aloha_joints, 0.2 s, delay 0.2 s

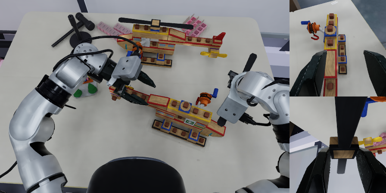R joints -77 -82 43 0 -18 -37 92, 316 -259 217, 42 -27 -87, 52 85 -2, 31. L joints -93 50 -63 21 -59 16 -79, 281 -11 242, -29 -82 -50, -94 35 -3, 49. Camera 63 -5 700, 42 1 -91, 1 -100 0
[-1.628, 0.880, -1.108, 0.360, -1.031, 0.272, -1.372, 0.60, -1.336, -1.432, 0.742, 0.003, -0.312, -0.647, 1.602, 0.38]

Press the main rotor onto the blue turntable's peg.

[-1.613, 0.883, -1.116, 0.356, -1.028, 0.292, -1.371, 0.60, -1.901, -1.452, 1.277, -0.168, -0.061, -0.456, 1.603, 0.00]
